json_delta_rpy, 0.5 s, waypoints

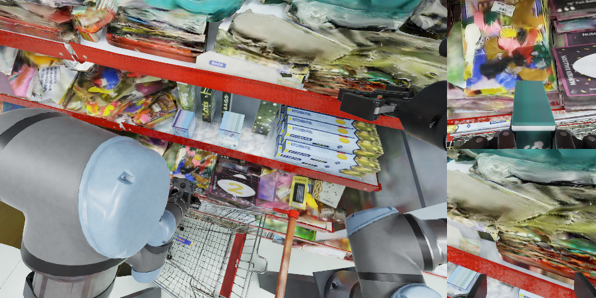R 372 -307 412, 84 0 -54, 2 -100 2, 88. L 387 63 -120, 54 -16 -82, -42 -90 -10, 30. Camera 130 -12 655, 50 -10 -86, -11 -99 5

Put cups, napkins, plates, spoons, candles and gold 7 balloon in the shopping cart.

{"left": {"position": {"x": -82.4, "y": 67.3, "z": -227.0}, "rotation": {"roll": 13.2, "pitch": 27.3, "yaw": 2.5}, "grip": 0.00}}
